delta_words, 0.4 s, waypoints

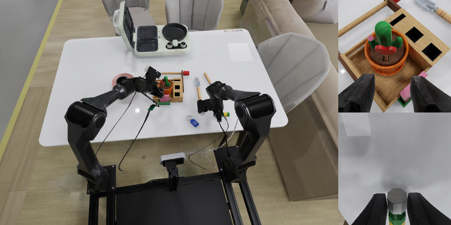R 246 859 482, 26 97 0, 0 0 100, 19. L -59 772 583, 42 76 50, 74 4 -68, 37. Camera 885, -1 87 50, 100 1 0

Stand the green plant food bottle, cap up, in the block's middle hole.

R left 29 up 20 away 41 tipaway 15 cw 4 tipleft 8 close 13 L right 0 tipaway 0 close 1
